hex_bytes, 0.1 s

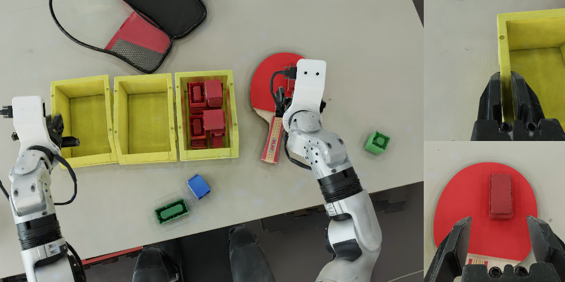R 174 768 314, 8 65 76, 99 -1 -10, 58. L -314 766 257, -8 60 80, 100 0 10, 11. Camera 838, 0 96 26, 100 0 0

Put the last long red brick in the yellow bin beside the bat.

8008008008008008004E5800800800800800800FFF
